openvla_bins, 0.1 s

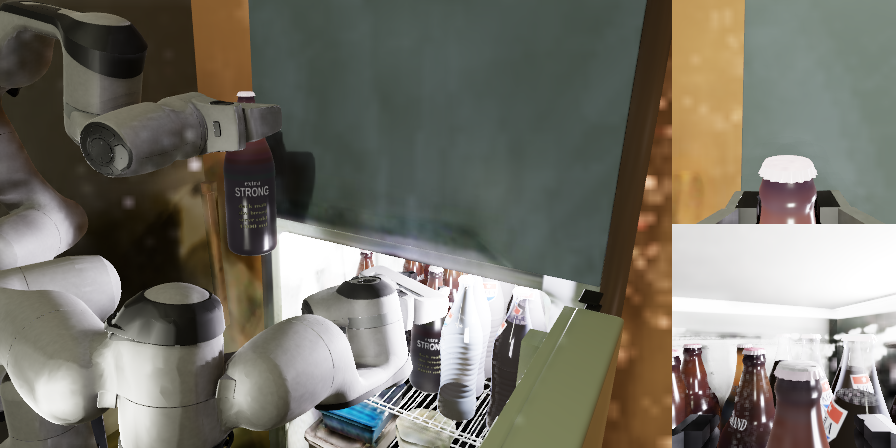R 184 120 1088, 82 -16 55, 57 25 -78, 77. L -148 -188 880, 48 -35 81, 88 15 -46, 29. Camera 684, 0 -95 -31

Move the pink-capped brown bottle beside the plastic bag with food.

124 127 126 129 124 125 254 128 128 128 128 128 128 0
